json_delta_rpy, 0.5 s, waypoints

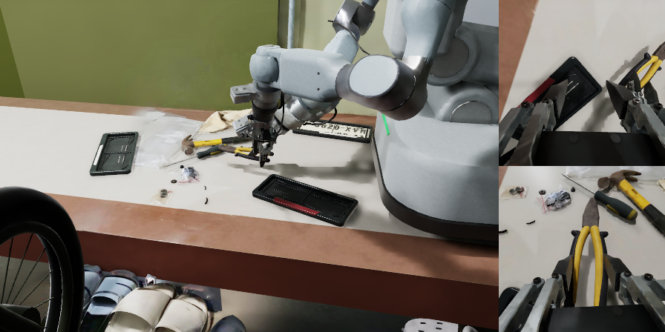R 425 -41 70, 66 -8 -74, -8 -100 4, 43. L 386 91 124, 10 -18 -98, 41 -89 21, 54. Camera 261 1202 754, 12 -85 -51, -99 -13 0

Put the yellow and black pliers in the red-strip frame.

{"right": {"position": {"x": -42.1, "y": 23.9, "z": 9.3}, "rotation": {"roll": -3.9, "pitch": 0.9, "yaw": 20.9}, "grip": 0.00}, "left": {"position": {"x": 10.0, "y": -39.9, "z": -3.8}, "rotation": {"roll": 0.0, "pitch": -0.1, "yaw": 0.0}}}
